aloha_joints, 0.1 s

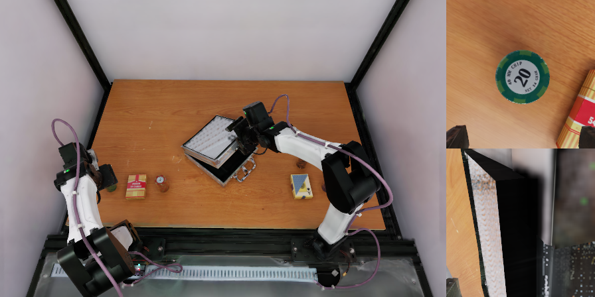R joints 35 100 67 -15 -10 81, 368 -21 131, 45 51 -73, -51 -53 -68, 68. L joints 32 56 39 -49 1 2, 194 419 117, 36 19 -91, 48 -88 1, 58. Camera -175 4 934, 52 1 -85, 1 -100 -1
[0.557, 0.981, 0.685, -0.850, 0.020, 0.043, 0.66, 0.604, 1.748, 1.165, -0.255, -0.182, 1.414, 0.76]

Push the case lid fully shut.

[0.557, 0.981, 0.685, -0.850, 0.020, 0.043, 0.66, 0.580, 1.676, 0.931, 0.045, -0.220, 1.395, 0.77]
